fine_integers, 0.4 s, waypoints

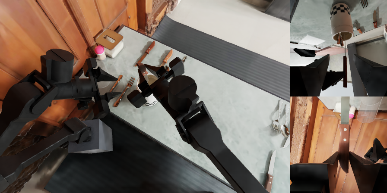R 288 215 307, 44 87 -20, -89 39 -24, 17. L 207 276 259, 66 -50 -56, 65 76 8, 50. Camera 68 81 710, 32 19 -93, 51 -86 0
28774,21541,30734,-11379,14145,6114,1722,20690,27613,25856,8025,20306,-3133,4956

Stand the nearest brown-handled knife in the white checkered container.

30266,21349,23772,-11423,14131,6134,0,20848,27548,25665,7999,20399,-3183,5066
